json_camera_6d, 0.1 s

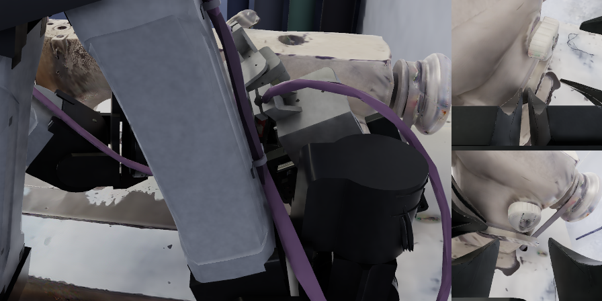R 131 18 485, 15 -56 81, 87 -32 -38, 64. L 85 19 548, 95 -4 31, 28 55 -79, 7. Camera 421, 1 -82 -57
{"right": {"position": [0.131, 0.018, 0.485], "rotation": [-0.476, -0.764, -0.436, 0.866, -0.322, -0.382], "gripper": 0.064}, "left": {"position": [0.085, 0.019, 0.548], "rotation": [0.135, -0.835, -0.533, 0.283, 0.548, -0.787], "gripper": 0.007}}

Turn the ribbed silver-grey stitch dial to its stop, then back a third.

{"right": {"position": [0.131, 0.018, 0.485], "rotation": [-0.475, -0.764, -0.437, 0.867, -0.321, -0.382], "gripper": 0.064}, "left": {"position": [0.079, 0.055, 0.570], "rotation": [0.201, -0.835, -0.512, 0.283, 0.550, -0.786], "gripper": 0.006}}
